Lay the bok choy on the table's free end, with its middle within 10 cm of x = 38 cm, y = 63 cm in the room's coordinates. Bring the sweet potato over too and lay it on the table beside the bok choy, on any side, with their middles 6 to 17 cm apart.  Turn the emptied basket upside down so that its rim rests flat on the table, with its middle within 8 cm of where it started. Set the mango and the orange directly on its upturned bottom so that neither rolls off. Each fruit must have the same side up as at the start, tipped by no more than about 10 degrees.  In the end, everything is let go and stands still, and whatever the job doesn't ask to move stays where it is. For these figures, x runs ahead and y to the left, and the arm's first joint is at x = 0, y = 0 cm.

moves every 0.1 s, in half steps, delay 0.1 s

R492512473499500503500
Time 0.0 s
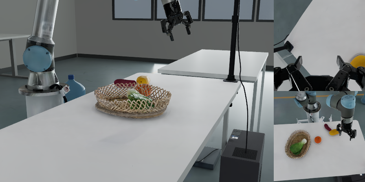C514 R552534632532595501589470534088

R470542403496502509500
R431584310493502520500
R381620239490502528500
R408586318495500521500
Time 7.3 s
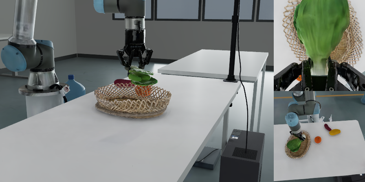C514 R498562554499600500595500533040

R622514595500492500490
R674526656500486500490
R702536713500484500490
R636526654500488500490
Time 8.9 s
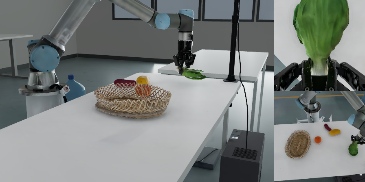C514 R561582670499600500583500556040

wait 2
R502506499
R502510499
R502514499
R500512500
R499512498
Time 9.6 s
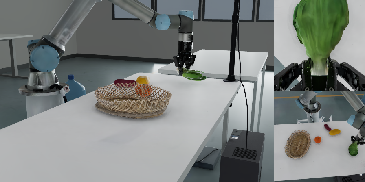C514 R561584670500600500583500556040

R500510500
R500510500
R500510500
R500508500
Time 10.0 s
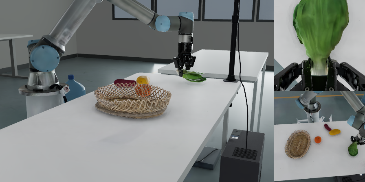C514 R561585670499600500583500556040

R499508498
R499508498
R499508498
R500508500
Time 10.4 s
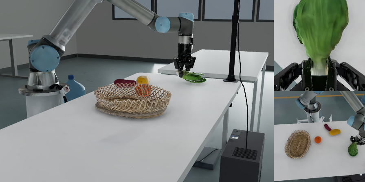C514 R561587670500600500583500556040

R500506500
R500506500
R500508500
R499508498
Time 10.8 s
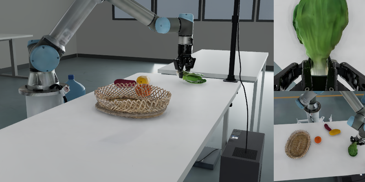C514 R561587670500600500583500556040

R499508498
R500506500
R500506500
R500504500
